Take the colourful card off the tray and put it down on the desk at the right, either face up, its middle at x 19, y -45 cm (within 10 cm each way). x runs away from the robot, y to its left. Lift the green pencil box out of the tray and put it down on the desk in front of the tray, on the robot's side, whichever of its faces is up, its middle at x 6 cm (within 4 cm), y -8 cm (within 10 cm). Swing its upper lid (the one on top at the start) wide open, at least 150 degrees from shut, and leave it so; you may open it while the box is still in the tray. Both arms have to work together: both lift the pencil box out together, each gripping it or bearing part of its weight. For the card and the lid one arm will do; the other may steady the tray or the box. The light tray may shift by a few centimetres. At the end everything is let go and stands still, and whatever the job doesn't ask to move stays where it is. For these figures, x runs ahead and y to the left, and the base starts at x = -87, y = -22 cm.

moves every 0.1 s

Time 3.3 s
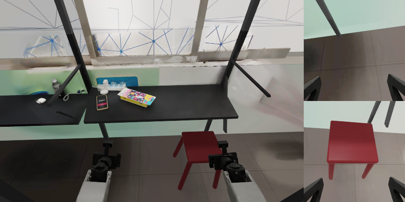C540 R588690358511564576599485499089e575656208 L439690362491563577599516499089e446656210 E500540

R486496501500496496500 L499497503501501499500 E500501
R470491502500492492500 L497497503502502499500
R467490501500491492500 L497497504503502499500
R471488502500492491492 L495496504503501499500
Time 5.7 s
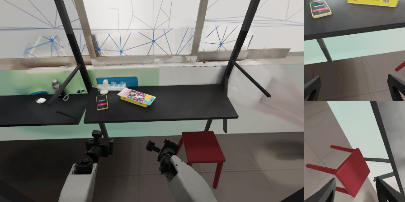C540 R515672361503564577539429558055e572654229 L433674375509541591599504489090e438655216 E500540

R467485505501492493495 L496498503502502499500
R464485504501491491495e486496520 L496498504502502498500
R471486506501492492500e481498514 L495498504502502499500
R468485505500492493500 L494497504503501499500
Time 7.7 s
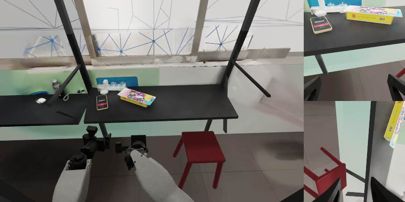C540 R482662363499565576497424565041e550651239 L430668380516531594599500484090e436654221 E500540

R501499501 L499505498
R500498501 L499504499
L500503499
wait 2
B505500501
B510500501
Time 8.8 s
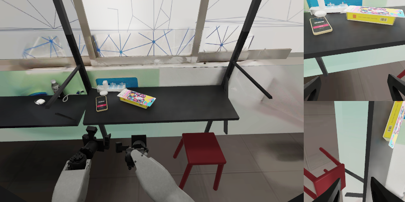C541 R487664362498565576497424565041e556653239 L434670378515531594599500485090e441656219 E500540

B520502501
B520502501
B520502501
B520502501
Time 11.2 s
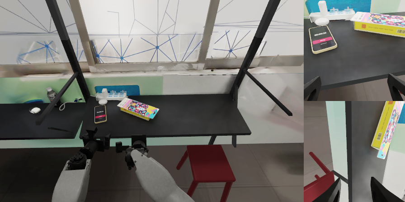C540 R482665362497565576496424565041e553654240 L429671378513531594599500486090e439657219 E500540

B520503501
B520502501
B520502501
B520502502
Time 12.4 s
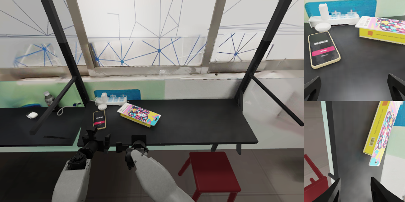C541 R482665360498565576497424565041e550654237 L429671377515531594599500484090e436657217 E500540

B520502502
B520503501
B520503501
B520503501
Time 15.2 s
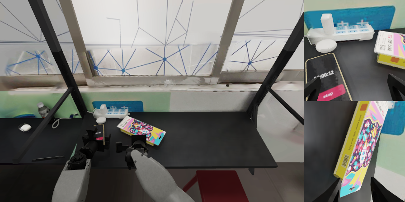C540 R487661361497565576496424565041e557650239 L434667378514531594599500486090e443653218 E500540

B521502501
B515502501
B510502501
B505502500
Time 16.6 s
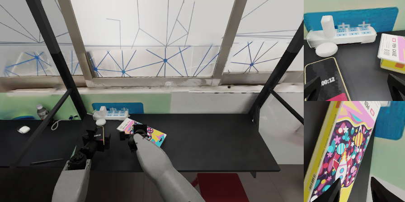C541 R485661380498565576496424565041e548641251 L431664377514531594599500485090e440650218 E500540

R501503532e500487529
R501502525e504489525
R506500522
R509503519
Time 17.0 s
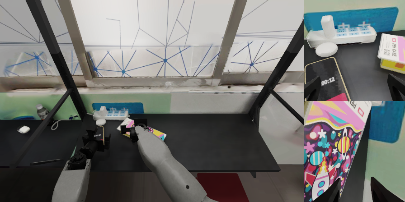C541 R485662390498564576496424564041e548637259 L431664377514531594599500485090e440650218 E500540

R508507514
R504505509e507496511
R502505507e509496510
R504504507
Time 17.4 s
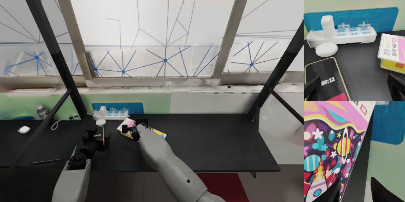C541 R486665393497565576496424565041e550636262 L431664377514531594599500485090e440650218 E500540

R507505507
R504505503
R501505500
R500505500
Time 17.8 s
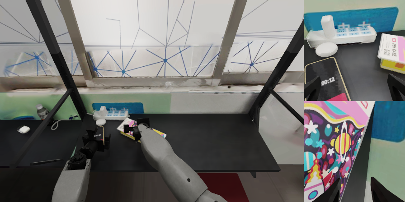C541 R487666394498565576496424564041e550636262 L431664377514531594599500485090e440650218 E500540

R499508499e506499503
R500507499e507499504
R502504500
R503504501
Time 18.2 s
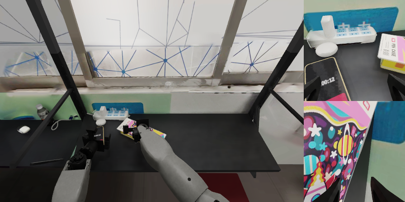C541 R486667394497564577496423564041e551636263 L431664377514531594599500485090e440650218 E500540

R503504500
R503504500
R503504500
R503503500
R502503500
R502502500
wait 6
R497501492
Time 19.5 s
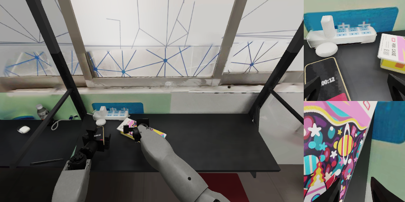C541 R487667394497564577496423564041e551636263 L431664377514531594599500485090e440650218 E500540

R493502485
R490502482
R486502482
R486502484
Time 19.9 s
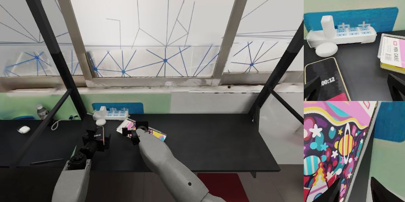C541 R486667389499564577497423564041e552637261 L431664377514531594599500485090e440650218 E500540

R490502489
R490502490
R490502489
R489502488
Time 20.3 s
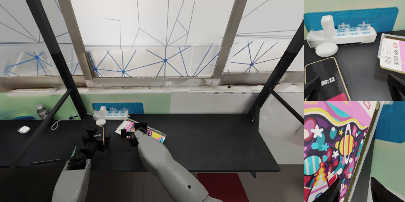C541 R484667387499564577497423564041e552638259 L431664377514531594599500485090e440650218 E500540

R489502487
R489503488
R491503490
R492502492
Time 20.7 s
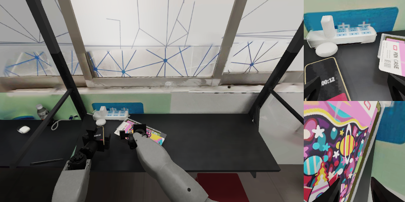C541 R483667385499563577497423563041e552639258 L431664377514531594599500485090e440650218 E500540

R492502493
R493502494
R493502495
R493502495
R495502496
R496503496
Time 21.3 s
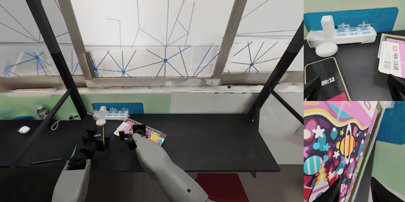C541 R483667384499564577497423563041e552639258 L431664377514531594599500485090e440650218 E500540

R498503497
R499502498
R499502498
R499502499
R499496499
R499490499
R497487493
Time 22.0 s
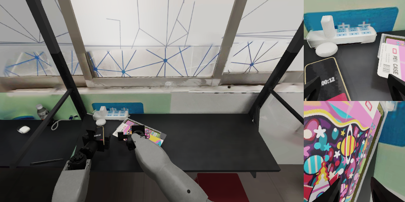C541 R481667382497566575496425566040e552639257 L431664377514531594599500485090e440650218 E500540

R496484491
R498486484505501500500
R500488479507501500500
R500492474507501500500e501514469
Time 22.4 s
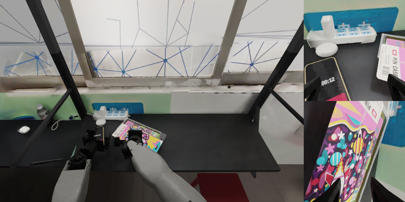C541 R478666372497565576496424565040e554642251 L431664377514531594599500485090e440650218 E500540

R501494473507501500500e498514466
R499496473506501501500
R496494475507500501500
R501500492511501500500
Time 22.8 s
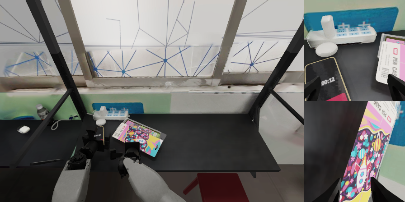C541 R475668359496560580496420560040e553647239 L431664377514531594599500485090e440650218 E500540

R505509505514501500500e489506473
R507512516513502500495e484503481
R503509517512501500495
R496497521512500501489
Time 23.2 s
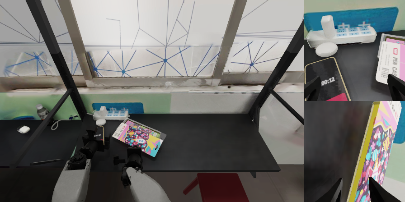C541 R477676362497548587496413548034e550648232 L431664377514531594599500485090e440650218 E500540

R499487528513501501492
R502485522511501500483
R501483513510500500487
R503483509510501500485
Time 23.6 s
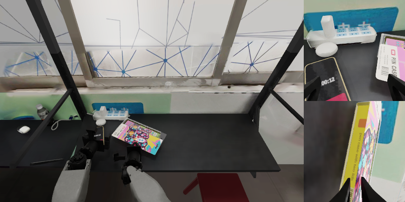C541 R477673367497537593497407537013e548647232 L431664377514531594599500485090e440650218 E500540

R504487507508501500491
R503490504509501500489
R503493502509500500492
R503492500508500500495
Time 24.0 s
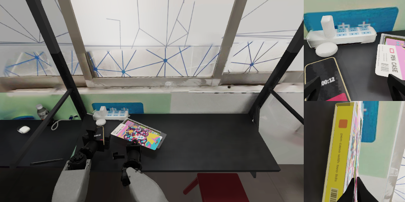C541 R476667368497524597498403523003e547648231 L431664377514531594599500485090e440650218 E500540

R504486501508500500500
R504474503509501500500
R504462504510501500500
R504468506508501500498
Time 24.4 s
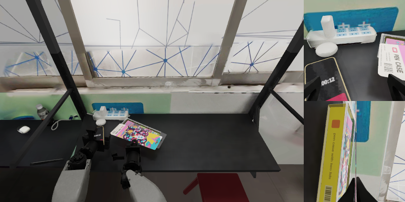C541 R476662366496518598499402518002e548648229 L431664377514531594599500485090e440650218 E500540

R504477507506501500498
R505486507505501499498
R505487507505501499498
R504487507504501499498
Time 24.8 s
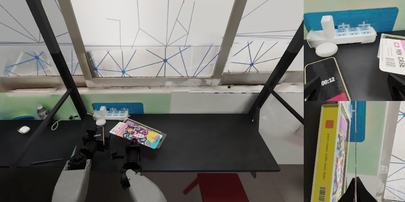C541 R476661367496516599499401516002e548648229 L431664377514531594599500485090e440650218 E500540

R504486507504501500498
R503490506503500500498
R502493504
R502495503
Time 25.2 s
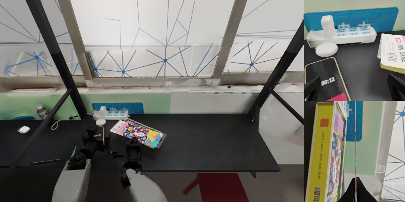C541 R477659367497514599498401514002e549648230 L431664377514531594599500485090e440650218 E500540

R501497501
hold
hold
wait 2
R515500503500501500498
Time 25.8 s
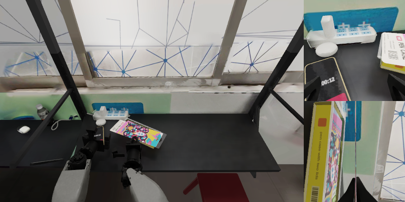C541 R477658368496513599498401513002e550648230 L431664377514531594599500485090e440650218 E500540

R529501506499503500498
R541504507498504500498
R528506503
R524506501
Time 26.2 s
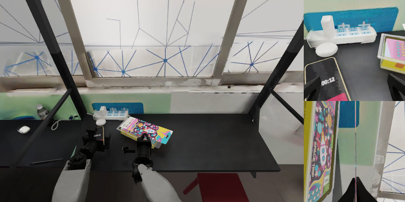C541 R491657371500514599498401514002e556649230 L431664377514531594599500485090e440650218 E500540

R528507501498501500498
R535505503498503500498e512503491
R527505503498503500498e506502492
R525506501
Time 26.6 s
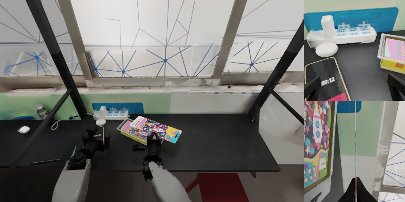C541 R502658374503515599499401515002e560650229 L431664377514531594599500485090e440650218 E500540

R525505500498501500498
R535505503498503500498
R528505503498503500498
R526506502
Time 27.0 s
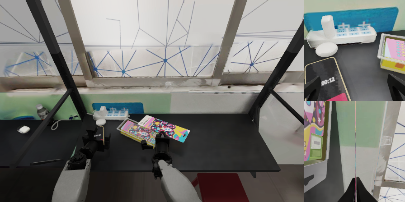C541 R514658375506516598499401516002e565651228 L431664377514531594599500485090e440650218 E500540

R528506502498501500498e507502492
R534505503498502500498e507502492
R524505501498503500498
R522505501498502500498
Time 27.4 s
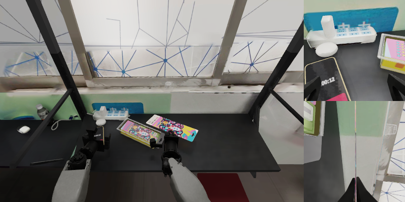C541 R525658377509518598499402518002e569651226 L431664377514531594599500485090e440650218 E500540

R528505503498502501498
R536504504498502501498
R527505502
R526506501498502499498
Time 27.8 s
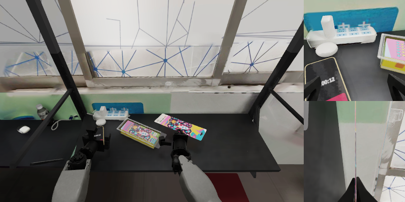C541 R537658379512519597500402519002e574651226 L431664377514531594599500485090e440650218 E500540

R528507502497502500498e508501496
R533506503497502501498e510500497
R523505502
R522509500498501500498
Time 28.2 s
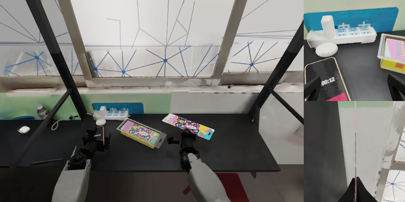C541 R548659381514521597501402521002e577651226 L431664377514531594599500485090e440650218 E500540

R527512500497501501498
R530514500496501501498
R535517499495501500498
R534519498495500500498
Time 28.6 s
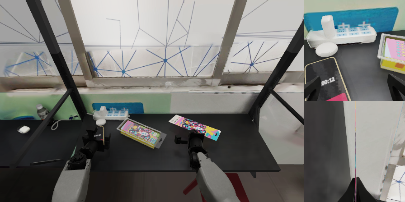C541 R559662382514526596503403525002e582650225 L431664377514531594599500485090e440650218 E500540

R528518497495500500498
R522521497496500500498
R518523497496500501498
R510523498493500501514
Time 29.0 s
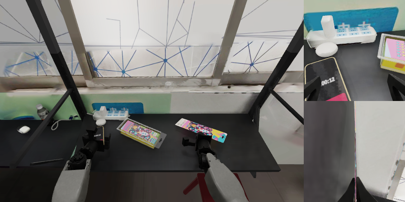C541 R568669382514531594503405531003e587650225 L431664377514531594599500485090e440650218 E500540

R503521499490500501507
R499516501487500502511
R499510504486500503506
R501505502489500502511
